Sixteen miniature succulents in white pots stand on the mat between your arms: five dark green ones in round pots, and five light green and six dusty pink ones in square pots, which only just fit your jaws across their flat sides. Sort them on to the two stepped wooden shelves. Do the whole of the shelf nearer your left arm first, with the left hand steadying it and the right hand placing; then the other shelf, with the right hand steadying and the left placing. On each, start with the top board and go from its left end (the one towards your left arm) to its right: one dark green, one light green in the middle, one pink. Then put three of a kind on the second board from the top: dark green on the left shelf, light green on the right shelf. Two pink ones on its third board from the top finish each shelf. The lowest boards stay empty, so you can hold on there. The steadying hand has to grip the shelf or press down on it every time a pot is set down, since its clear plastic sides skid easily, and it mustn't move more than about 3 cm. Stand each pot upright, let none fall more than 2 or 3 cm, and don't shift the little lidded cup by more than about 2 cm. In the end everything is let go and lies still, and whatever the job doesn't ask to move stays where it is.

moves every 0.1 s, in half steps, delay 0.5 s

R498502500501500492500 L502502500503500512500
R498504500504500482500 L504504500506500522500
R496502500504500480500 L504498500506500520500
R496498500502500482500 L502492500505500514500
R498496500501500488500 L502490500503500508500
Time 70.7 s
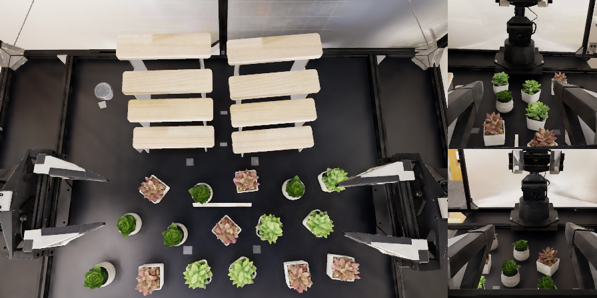C578 R536596254400494497497501600059 L454602258600499501501497400058

R498496500499500492500 L502490500
R498496500499500494500 L502488500502500500500
R496492500499500494500 L502490500502500502500
R496490498 L502486500
R496488498500500496500 L502480500502500502500
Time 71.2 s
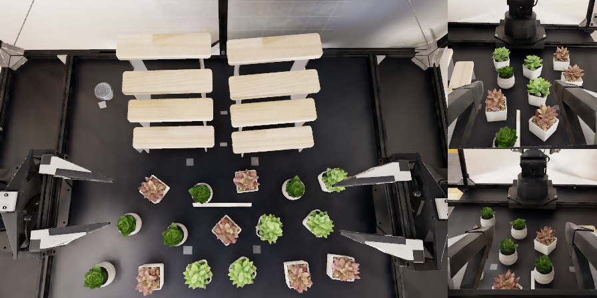C578 R536599254400509498498499600059 L454606258599514501501499400058

R496486498499498494500 L504474500
R496486498499498492500 L504472500
R496490498499498488500 L502476500502500500500
R494494499501498484500 L502478500
R484512499501496464500 L502482500502500502500
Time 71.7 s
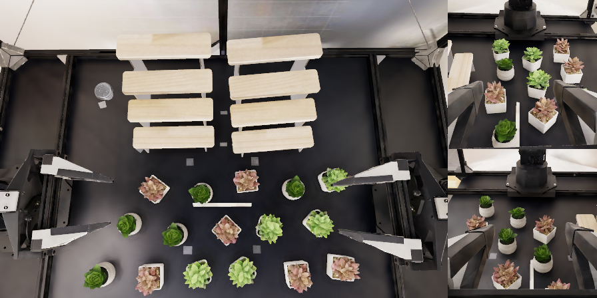C578 R536599254401514498498499600059 L454607258598518501501498400058

R474528500501494446500 L504482500502500502500
R444552507504482435500 L506498501502500524500
R419570511506468433500 L506514501502500544500
R403580521503452446500 L500544520500500546500
R399578521502440458500 L493566537501500538500
